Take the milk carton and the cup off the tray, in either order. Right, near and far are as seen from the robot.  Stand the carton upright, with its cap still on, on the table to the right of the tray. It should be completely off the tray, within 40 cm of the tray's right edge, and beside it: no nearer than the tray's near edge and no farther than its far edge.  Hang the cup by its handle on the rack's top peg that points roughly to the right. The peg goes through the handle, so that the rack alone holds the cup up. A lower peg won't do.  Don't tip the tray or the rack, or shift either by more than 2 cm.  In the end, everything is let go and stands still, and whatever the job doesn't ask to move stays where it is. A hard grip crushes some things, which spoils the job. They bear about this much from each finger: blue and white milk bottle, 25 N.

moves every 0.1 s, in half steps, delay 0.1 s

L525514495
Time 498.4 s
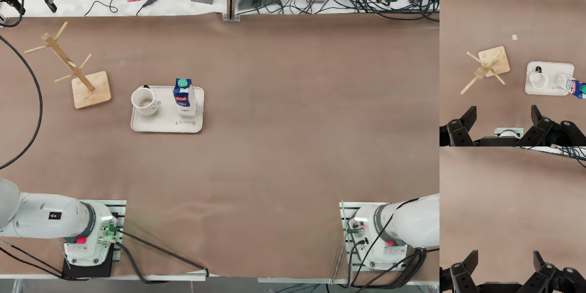C571 R617643405495600501598505519085e634593287 L369647401504599489600497506085e374597293

L551530489
L572540485502500502500
L588544480
L592542471506500501500
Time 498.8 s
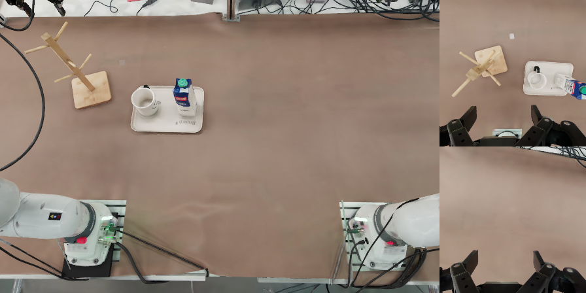C571 R617643405495600501598505519085e634593287 L374652402504599488600497506085e375597292

L587538466506500501500
L582536463508500500500
L580536461506498501500
L578534461506498501500
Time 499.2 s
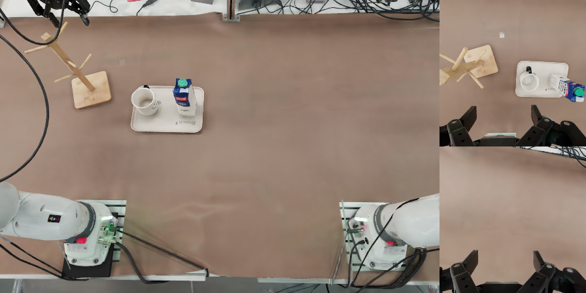C571 R617643405495600501598505519085e634593287 L388659400503599489600497505085e377595289

L580536463506498501500
L583538465506498501500
L581536465506500501500
L581536467506500501500
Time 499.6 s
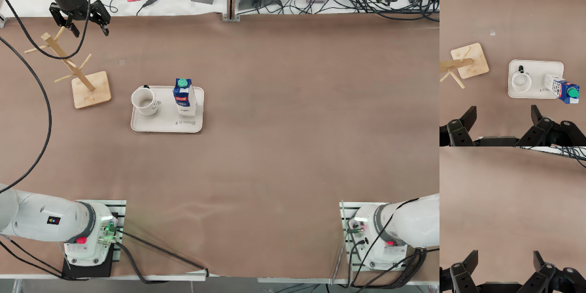C571 R617643405495600501598505519085e634593287 L400666397503599490600498504085e379594286

L581536467508498500500
L577534468508498500500
L577536468506498501500
L579534467506498501500
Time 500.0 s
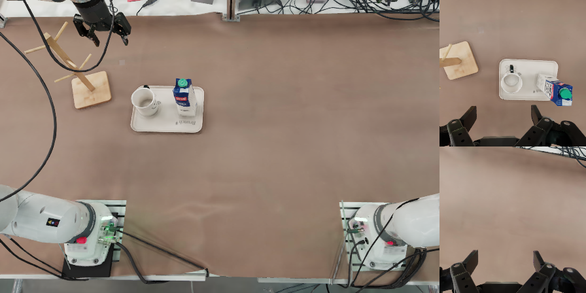C571 R617643405495600501598505519085e634593287 L412673395502600492600498504085e380594284

L577534470506498501500
L578534472506498501500
L578536472506498501500
L577536476506500501500
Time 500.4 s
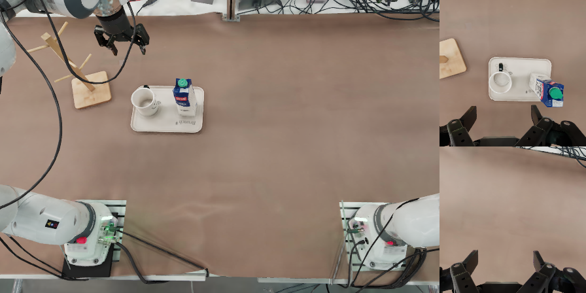C571 R617643405495600501598505519085e634593287 L425680391502600494600498503085e383594284

L579540478507500503500
L580542481507500503500
L579544486507498503500
L579546488505500503500
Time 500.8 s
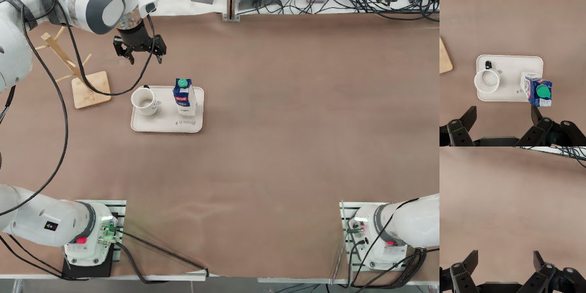C571 R617643405495600501598505519085e634593287 L438686386502600496600498503085e385594284

L578548490505500505500
L572544493505500505500
L551532500507500505500
L543526501507500505500
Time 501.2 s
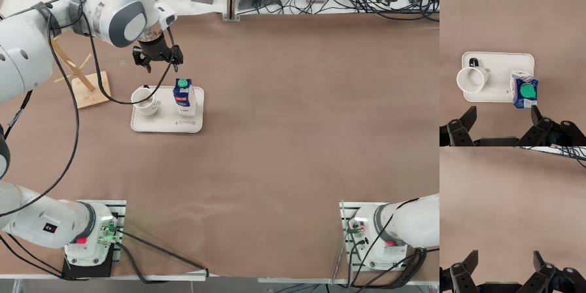C571 R617643405495600501598505519085e634593287 L450693383502600496600498502085e388595286

L535520503507500505500
L531518504507498505500
L529516504505498505500
L527514505505500505500
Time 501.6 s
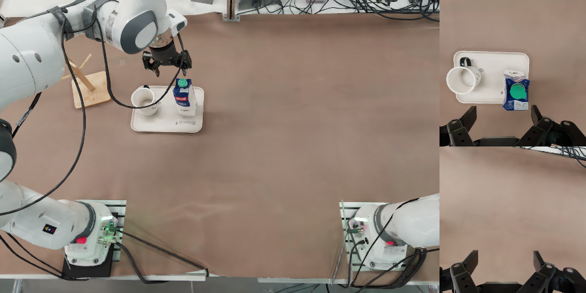C571 R617643405495600501598505519085e634593287 L456696382502600497600498502085e390596288

L524512505505500503500
L522508508505500503500
L520506508505500503500
L520506508505500503500
